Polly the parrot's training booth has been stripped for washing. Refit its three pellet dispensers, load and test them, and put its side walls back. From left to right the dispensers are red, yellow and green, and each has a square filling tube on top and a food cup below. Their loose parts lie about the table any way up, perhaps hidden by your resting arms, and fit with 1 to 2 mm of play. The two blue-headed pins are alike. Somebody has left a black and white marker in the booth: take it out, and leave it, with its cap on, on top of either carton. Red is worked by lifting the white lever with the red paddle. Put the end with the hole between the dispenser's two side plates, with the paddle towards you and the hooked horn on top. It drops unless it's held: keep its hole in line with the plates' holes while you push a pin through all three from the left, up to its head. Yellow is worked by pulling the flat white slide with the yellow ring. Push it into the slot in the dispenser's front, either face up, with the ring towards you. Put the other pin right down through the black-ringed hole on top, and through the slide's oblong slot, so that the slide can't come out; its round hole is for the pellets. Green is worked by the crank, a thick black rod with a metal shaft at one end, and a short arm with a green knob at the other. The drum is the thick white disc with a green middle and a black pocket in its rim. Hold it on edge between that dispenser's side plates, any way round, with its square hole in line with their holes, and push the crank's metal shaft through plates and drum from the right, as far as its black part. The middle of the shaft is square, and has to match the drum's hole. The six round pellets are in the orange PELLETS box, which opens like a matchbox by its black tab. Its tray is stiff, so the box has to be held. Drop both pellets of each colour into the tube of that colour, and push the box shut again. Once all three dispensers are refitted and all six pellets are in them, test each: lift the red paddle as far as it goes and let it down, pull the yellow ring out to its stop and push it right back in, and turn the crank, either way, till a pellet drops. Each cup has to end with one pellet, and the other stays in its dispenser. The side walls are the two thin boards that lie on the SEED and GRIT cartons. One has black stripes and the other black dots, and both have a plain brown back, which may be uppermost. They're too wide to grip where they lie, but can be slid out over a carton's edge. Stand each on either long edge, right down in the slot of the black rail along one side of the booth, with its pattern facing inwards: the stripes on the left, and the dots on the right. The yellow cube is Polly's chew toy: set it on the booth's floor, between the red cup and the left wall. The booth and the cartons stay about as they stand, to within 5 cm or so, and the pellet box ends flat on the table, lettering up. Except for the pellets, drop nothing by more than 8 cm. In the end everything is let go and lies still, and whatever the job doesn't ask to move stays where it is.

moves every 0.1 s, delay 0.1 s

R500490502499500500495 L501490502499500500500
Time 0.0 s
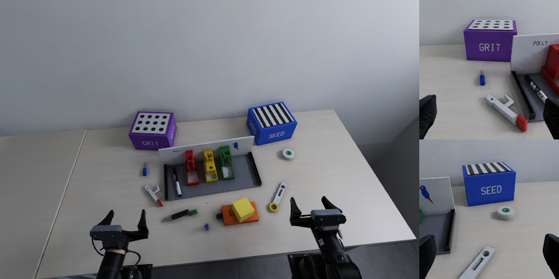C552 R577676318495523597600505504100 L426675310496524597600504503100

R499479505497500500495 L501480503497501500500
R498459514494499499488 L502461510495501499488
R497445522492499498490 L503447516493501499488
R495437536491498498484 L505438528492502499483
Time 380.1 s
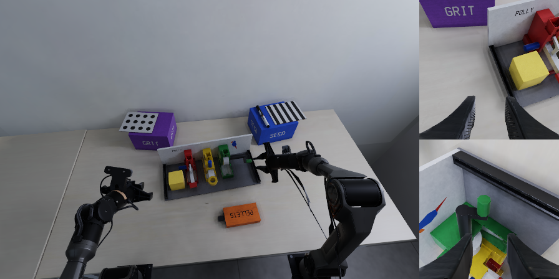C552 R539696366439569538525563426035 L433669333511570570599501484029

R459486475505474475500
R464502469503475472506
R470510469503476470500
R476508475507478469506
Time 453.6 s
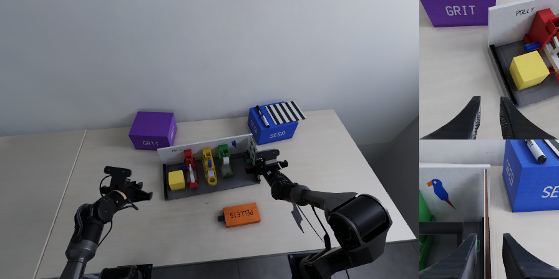C552 R547689368485548587599502516024 L432669333510571570599501484019

R499496481497498499500
R499496480497498499500
R499497482497498499500
R499498484498498500500
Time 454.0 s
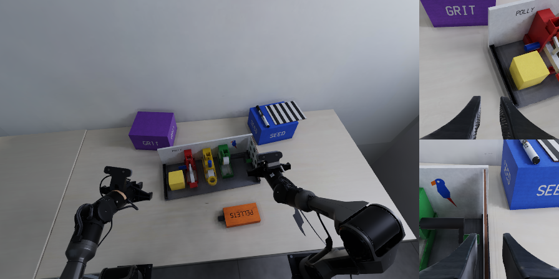C552 R548686364486548587599501515024 L432669333510571570599501484019

R497500488498497500500
R497500489498497500500
R497500489498497500500
R497499487498498499500
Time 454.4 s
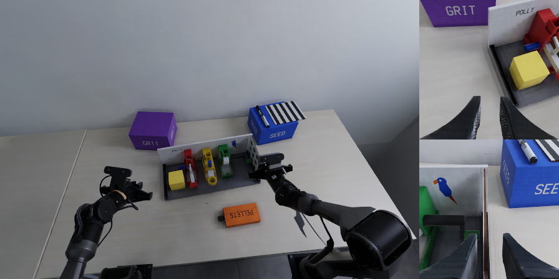C552 R548685362486548587599501516024 L432669333510571570599501484019

R498499487497498499500
R498501489497498499500
R498502492498497500500
R496503494498497500500
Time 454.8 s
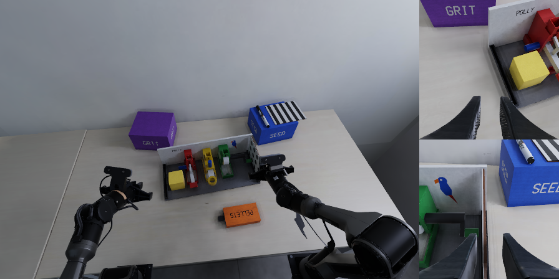C552 R549684360486548587599500515024 L432669333510571570599501484019

R496503495498497500500
R496502495498497500500
R496502495498497500500
R496502495498497500500
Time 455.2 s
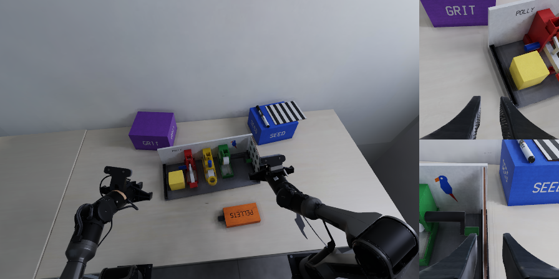C552 R549684359486548586599500516024 L432669333510571570599501484019

R496502495
R496502496
R496502496
R497502496
R497502496
R496502495
R495502495498497500500
R500492497502498501500
R505482499505500502500
R514463500510502502500
